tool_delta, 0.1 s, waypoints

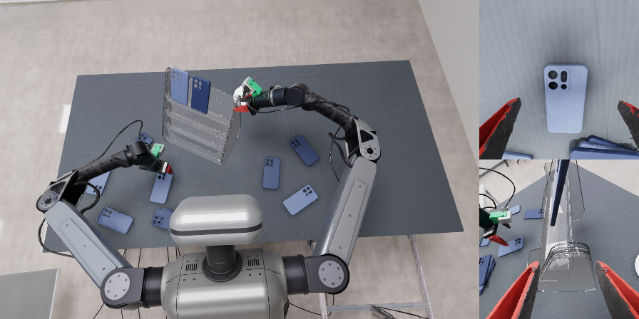R -9 853 506, -82 55 18, 39 31 87, 51. L -347 1045 305, 2 100 4, 98 -1 -20, 97. Camera 1141, -1 95 32, 100 1 0

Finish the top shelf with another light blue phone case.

R500500500500500500487 L492499515500495499501
